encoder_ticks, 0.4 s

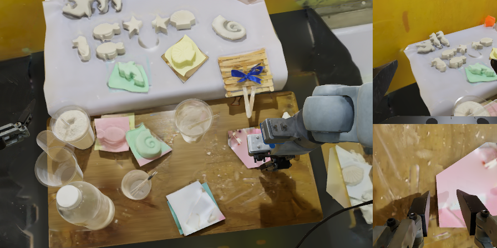R joints 56 54 -128 111 59 -12 -24, 359 -163 32, -3 26 -97, 99 13 0, 33. L joints 98 -63 -73 -134 -38 36 26, 424 342 274, 93 -23 -27, -25 -97 -2, 101. Camera 131 -4 910, 34 2 -94, 1 -100 -1
2689,2661,592,3309,2720,1910,1772,33,3161,1336,1214,523,1619,2455,2343,101

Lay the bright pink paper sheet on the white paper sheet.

2670,2667,595,3301,2719,1911,1782,34,3161,1336,1214,523,1619,2455,2343,101
